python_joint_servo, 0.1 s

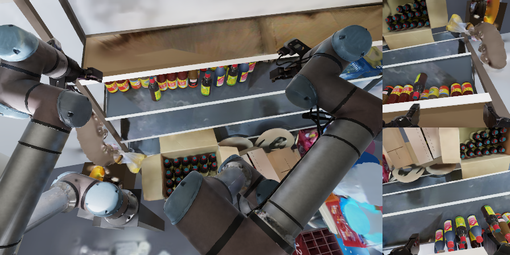R joints 45 -127 111 -95 -70 -40, 376 -362 427, 49 0 -87, 0 100 1, 87. L joints 71 -126 111 -102 -82 -15, 374 359 434, 49 -2 -87, 2 100 -1, 88. Camera -144 -10 980, 50 -1 -87, -1 -100 0
right.servo_j([0.787, -2.219, 1.932, -1.655, -1.214, -0.704])
right.gripper.move(0.087)
left.servo_j([1.241, -2.201, 1.936, -1.784, -1.428, -0.267])
left.gripper.move(0.088)

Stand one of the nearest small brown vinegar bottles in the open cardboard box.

right.servo_j([0.826, -2.232, 1.966, -1.703, -1.222, -0.655])
left.servo_j([1.241, -2.200, 1.944, -1.795, -1.440, -0.245])
left.gripper.move(0.058)
